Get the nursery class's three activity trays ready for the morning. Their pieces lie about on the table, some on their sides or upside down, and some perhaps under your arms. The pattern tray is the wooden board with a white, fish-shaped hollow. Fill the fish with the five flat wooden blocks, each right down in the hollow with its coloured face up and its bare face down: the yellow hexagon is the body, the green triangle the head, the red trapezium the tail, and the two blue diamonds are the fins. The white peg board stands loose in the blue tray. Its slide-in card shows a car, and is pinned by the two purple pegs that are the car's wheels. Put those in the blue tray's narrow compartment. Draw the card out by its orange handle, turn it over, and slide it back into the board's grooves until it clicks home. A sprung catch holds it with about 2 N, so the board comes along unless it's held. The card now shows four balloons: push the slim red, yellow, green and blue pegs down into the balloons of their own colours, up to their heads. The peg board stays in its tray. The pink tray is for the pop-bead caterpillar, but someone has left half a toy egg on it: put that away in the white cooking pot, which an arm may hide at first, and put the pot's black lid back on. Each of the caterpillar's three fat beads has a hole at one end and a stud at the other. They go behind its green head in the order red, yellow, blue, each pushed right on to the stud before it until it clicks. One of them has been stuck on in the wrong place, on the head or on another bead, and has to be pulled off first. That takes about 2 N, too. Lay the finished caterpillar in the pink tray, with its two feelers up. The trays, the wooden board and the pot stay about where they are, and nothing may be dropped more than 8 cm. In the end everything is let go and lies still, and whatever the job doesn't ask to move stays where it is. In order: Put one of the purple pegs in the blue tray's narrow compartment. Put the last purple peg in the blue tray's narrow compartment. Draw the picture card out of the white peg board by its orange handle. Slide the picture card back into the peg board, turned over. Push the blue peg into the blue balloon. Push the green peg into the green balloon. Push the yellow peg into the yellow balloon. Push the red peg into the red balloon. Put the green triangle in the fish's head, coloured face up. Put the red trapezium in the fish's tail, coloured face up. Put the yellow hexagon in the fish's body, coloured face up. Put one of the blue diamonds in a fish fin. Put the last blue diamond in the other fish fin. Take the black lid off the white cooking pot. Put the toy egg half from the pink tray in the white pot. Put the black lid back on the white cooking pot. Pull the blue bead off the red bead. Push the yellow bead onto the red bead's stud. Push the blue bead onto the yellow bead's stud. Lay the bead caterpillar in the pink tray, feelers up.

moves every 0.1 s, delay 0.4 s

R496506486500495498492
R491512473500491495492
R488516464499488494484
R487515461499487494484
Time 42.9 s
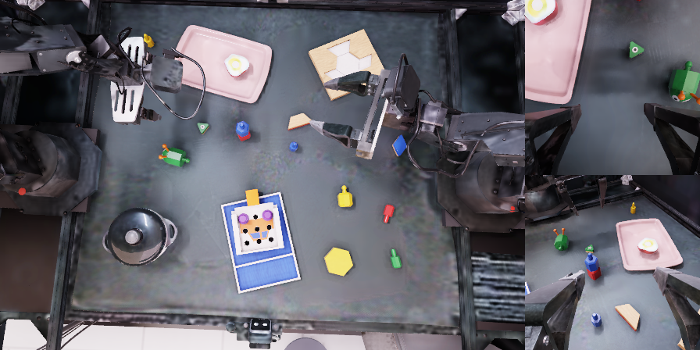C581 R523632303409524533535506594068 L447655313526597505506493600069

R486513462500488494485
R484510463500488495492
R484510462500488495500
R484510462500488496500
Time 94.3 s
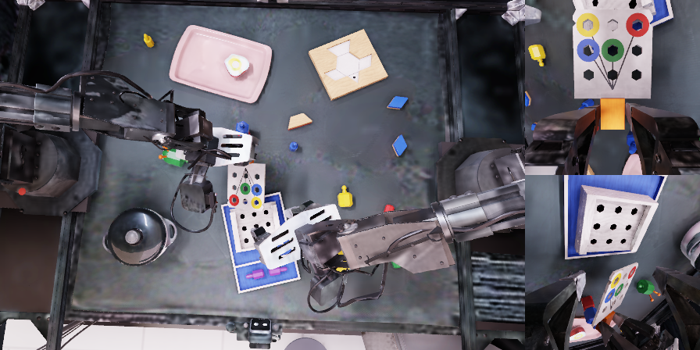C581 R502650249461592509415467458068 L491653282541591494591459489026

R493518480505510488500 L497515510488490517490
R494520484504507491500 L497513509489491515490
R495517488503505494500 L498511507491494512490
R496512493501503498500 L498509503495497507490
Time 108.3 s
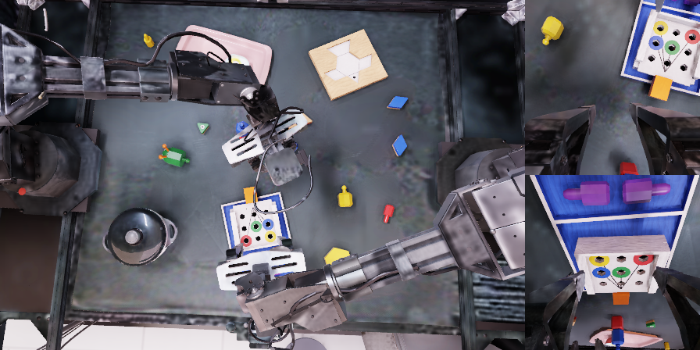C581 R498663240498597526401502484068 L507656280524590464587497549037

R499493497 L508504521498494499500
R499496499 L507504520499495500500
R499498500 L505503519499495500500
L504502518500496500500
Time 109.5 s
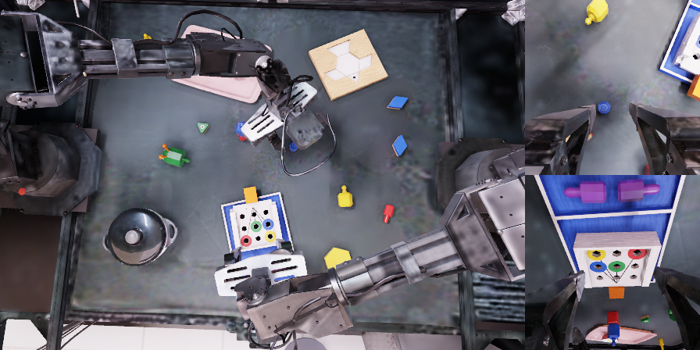C581 R498659238496597525402500482068 L515661290531587461578500563037

L500499513
L500499510
L499500506
L500501502
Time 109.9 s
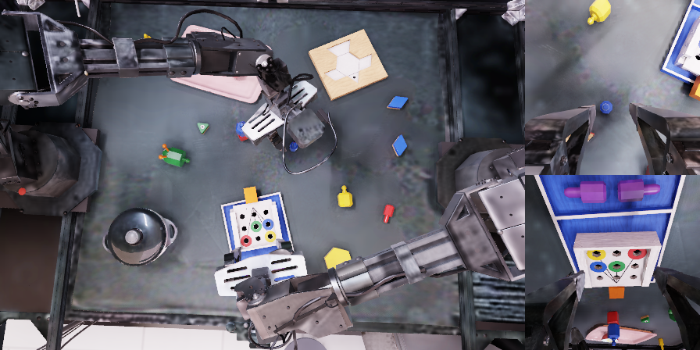C581 R498659238496597525402500482068 L515661291532586461577500563037

hold
hold
hold
hold
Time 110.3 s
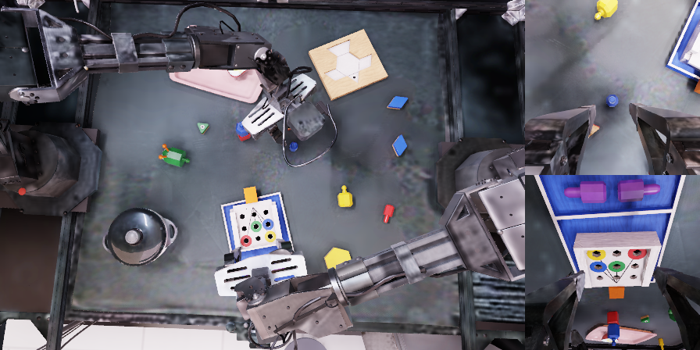C581 R498659238496597525402500482068 L516661294533586461576500565037

L502515496
L504528492501502500500
L504525492
L501518490
L500513490
L500509491
L498507492
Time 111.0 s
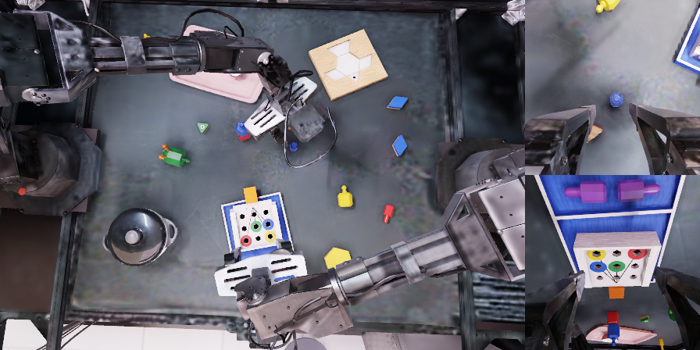C581 R498659238496597525402500481068 L517666295533587462577499564037

L498503492
L498503492
L498502493
L498503492
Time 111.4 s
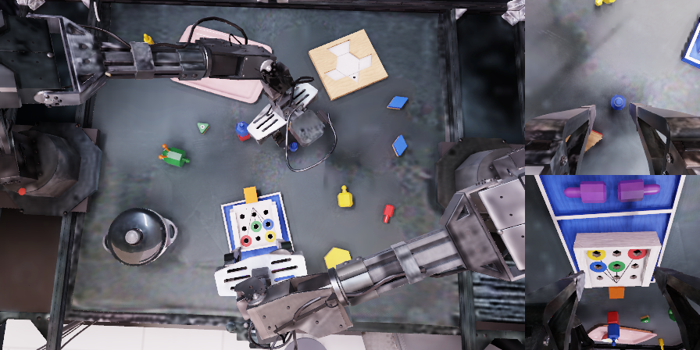C581 R498659238496597525402500481068 L518669294533587463577498564037

R515495502500499499492 L498502494499500501492
R528491505501498497492 L499502497499500501492
R539490506501498495484 L499501499500500501484
R531495504501498495484 L498501499500500501484
R529495509495501493485 L499501500500500501485
